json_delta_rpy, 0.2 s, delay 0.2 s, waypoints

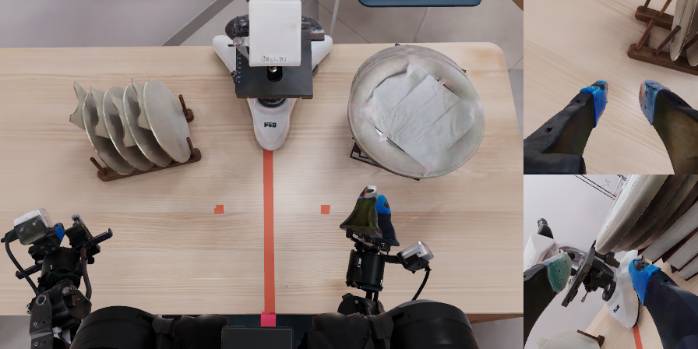R 258 -182 191, 98 -19 10, -1 -51 -86, 49. L 230 342 153, 78 23 -58, 39 -91 15, 26. Camera 7 3 998, 34 1 -94, -2 -100 -1

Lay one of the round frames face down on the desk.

{"right": {"position": {"x": 5.0, "y": 0.8, "z": -2.0}, "rotation": {"roll": 8.8, "pitch": -1.3, "yaw": -5.1}, "grip": 0.51}, "left": {"position": {"x": 1.4, "y": 2.7, "z": 1.8}, "rotation": {"roll": 0.2, "pitch": -0.2, "yaw": 0.2}, "grip": 0.26}}
